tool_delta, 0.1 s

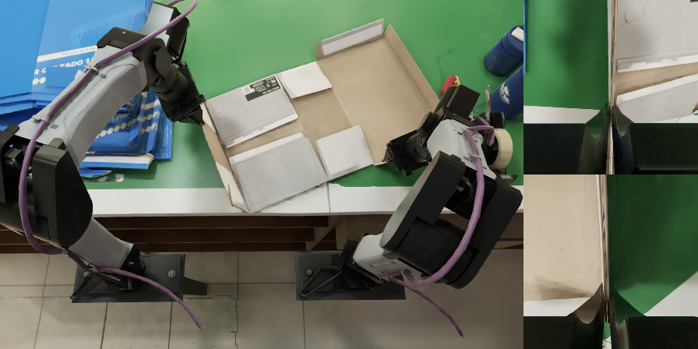R 289 777 297, 5 97 25, 39 22 -90, 3. L -132 687 356, 18 96 19, 90 -24 36, 2. Camera 796, 0 95 32, 100 0 0

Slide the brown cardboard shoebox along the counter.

R524477506501502494497 L511505505502504495498
